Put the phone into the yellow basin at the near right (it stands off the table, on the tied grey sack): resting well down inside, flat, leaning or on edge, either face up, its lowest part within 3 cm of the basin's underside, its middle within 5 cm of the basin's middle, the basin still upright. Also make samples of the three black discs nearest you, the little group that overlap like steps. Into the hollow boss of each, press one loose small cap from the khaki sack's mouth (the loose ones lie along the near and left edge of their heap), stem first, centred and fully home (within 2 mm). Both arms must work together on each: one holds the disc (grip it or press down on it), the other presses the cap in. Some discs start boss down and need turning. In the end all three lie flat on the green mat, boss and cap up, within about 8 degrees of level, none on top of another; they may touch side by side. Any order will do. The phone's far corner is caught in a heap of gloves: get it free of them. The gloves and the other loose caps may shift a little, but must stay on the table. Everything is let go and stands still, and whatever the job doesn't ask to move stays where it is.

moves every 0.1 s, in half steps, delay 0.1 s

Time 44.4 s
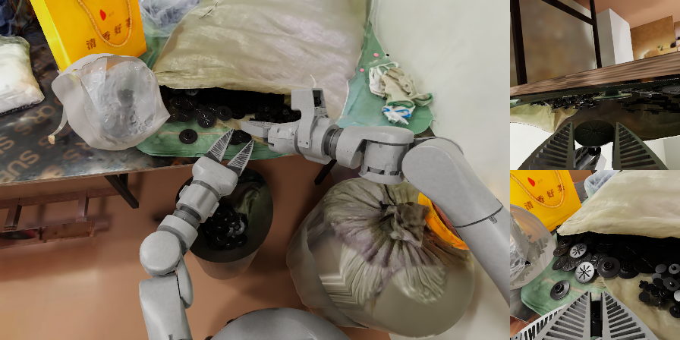C560 R509624357437555554577538551011e599574236 L507632354541509591410485542047e486592198

R500510498
R498512496
R498514496
R496516496
R498512496
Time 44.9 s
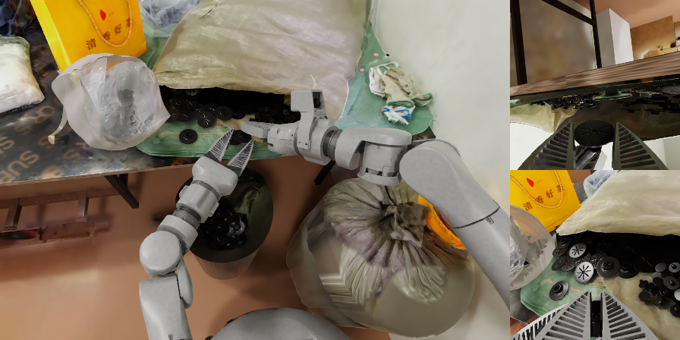C560 R508625357437555555577539550011e599574236 L507632354541509591410485542047e486592198

R500506496
R500504496
R500504496
R500504496
R500504496
R500504498
hold
R500504498500500500511
R500502498500500500511
R500502498500500500508
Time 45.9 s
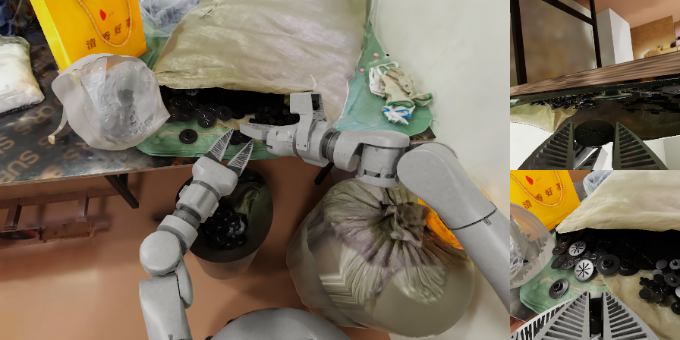C560 R508627356437555554577539550017e598574236 L507632354541509591410485542047e486592198

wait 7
R502496502
R502494502
R504488504
R504484504
R504482504
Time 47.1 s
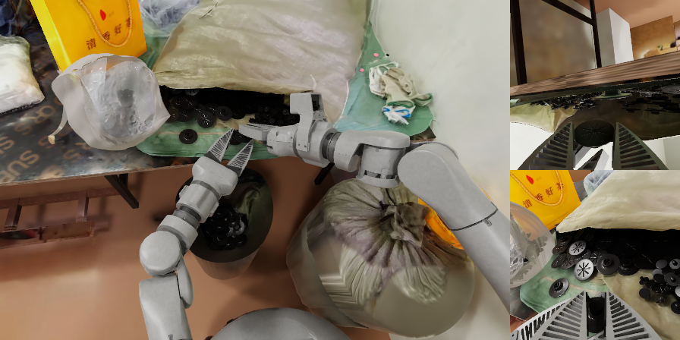C560 R508626356437555554577539551020e599575236 L507632354541509591410485542047e486592198

R504482504
R504484504500502502485
R503486506500502502485
R502490504498502504495
R504492504498502504506
